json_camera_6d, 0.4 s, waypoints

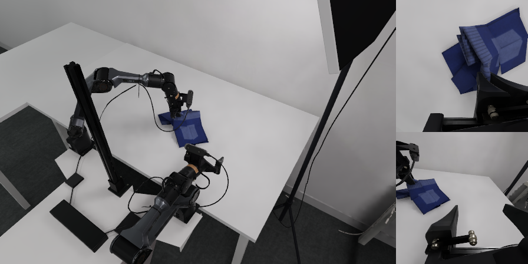R 47 93 1094, 51 -35 79, 86 30 -42, 100. L -94 -89 1327, 14 53 84, -12 85 -51, 12. Camera 1002, 1 -69 -73
{"right": {"position": [0.047, 0.093, 1.094], "rotation": [0.092, -0.888, -0.450, 0.857, 0.301, -0.418], "gripper": 0.100}, "left": {"position": [-0.094, -0.089, 1.327], "rotation": [0.983, 0.032, -0.181, -0.123, 0.849, -0.515], "gripper": 0.012}}

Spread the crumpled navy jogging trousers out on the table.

{"right": {"position": [0.047, 0.093, 1.094], "rotation": [0.092, -0.888, -0.450, 0.857, 0.300, -0.418], "gripper": 0.100}, "left": {"position": [-0.088, -0.134, 1.287], "rotation": [0.885, 0.269, -0.380, -0.387, 0.878, -0.281], "gripper": 0.000}}
